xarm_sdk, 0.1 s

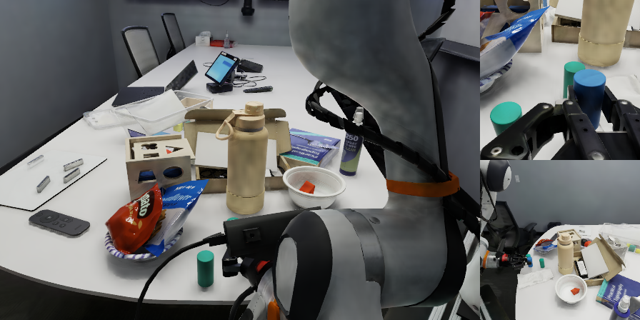R 365 208 72, 82 -49 -29, -52 -86 0, 29. Camera 71 569 457, 60 -67 -44, -73 -68 3
arm.set_servo_cartesian([365.2, 208.4, 71.8, -179.8, -73.1, -31.4])
arm.set_gripper_position(284)

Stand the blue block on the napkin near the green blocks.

arm.set_servo_cartesian([363.0, 218.8, 52.5, -178.7, -74.2, -31.0])
arm.set_gripper_position(0)
